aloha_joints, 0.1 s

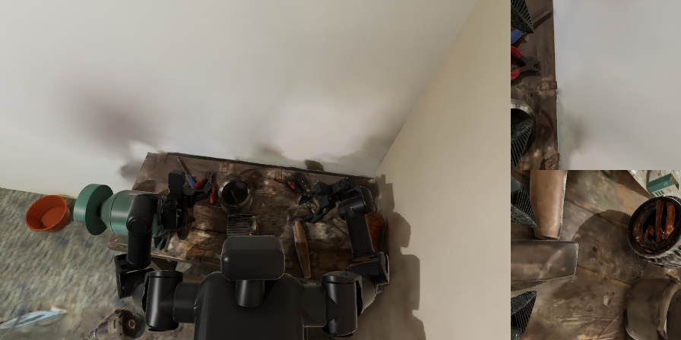R joints -28 -31 14 -77 10 -2 98, 448 -197 32, -14 69 -71, 98 19 0, 75. L joints -19 31 15 -135 110 83 69, 484 227 267, 86 -17 -48, -19 -98 0, 95. Camera -141 -29 1297, 54 3 -84, 3 -100 -1
[-0.339, 0.546, 0.255, -2.362, 1.919, 1.449, 1.199, 1.00, -0.488, -0.543, 0.238, -1.340, 0.183, -0.028, 1.702, 0.80]

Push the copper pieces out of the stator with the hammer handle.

[-0.339, 0.546, 0.255, -2.362, 1.919, 1.449, 1.199, 1.00, -0.505, -0.541, 0.268, -1.279, 0.184, -0.075, 1.681, 0.68]
